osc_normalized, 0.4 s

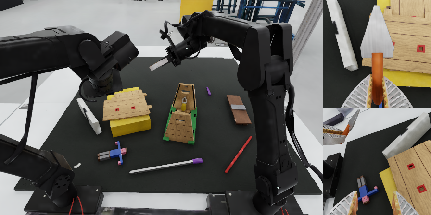R 352 44 272, -24 87 -44, 90 3 -43, 27. L 250 196 239, 61 26 -75, 37 -93 -2, 8. Camera -208 -4 563, 76 3 -65, 4 -100 0

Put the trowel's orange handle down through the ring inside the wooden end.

[-0.049, 0.066, -0.043, 0.000, 0.014, 0.009, 0.41, 0.077, -0.212, -0.042, 0.156, -0.319, -0.318, 1.00]
